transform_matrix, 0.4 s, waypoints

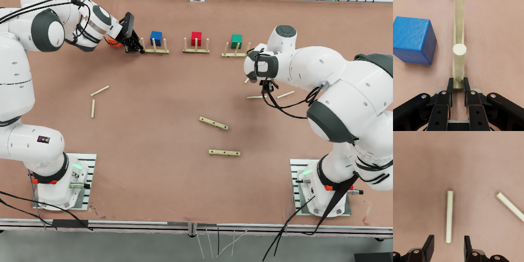R 384 -299 77, 0 -1 -100, 100 10 0, 40. L 623 267 18, -1 -62 -78, -100 1 1, 17. Camera -315 0 1169, 40 -1 -91, 2 -100 2
right matrix: -0.098 0.995 0.005 0.384 0.995 0.098 -0.009 -0.299 -0.009 0.004 -1.000 0.077; gripper: 0.040
left matrix: -0.004 -1.000 -0.014 0.623 -0.783 0.012 -0.622 0.267 0.622 0.008 -0.783 0.018; gripper: 0.017

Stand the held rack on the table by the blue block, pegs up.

right matrix: -0.097 0.995 0.001 0.382 0.995 0.097 0.002 -0.297 0.002 0.001 -1.000 0.078
left matrix: -0.009 -1.000 -0.010 0.626 -0.776 0.013 -0.630 0.267 0.630 0.002 -0.776 0.015; gripper: 0.000
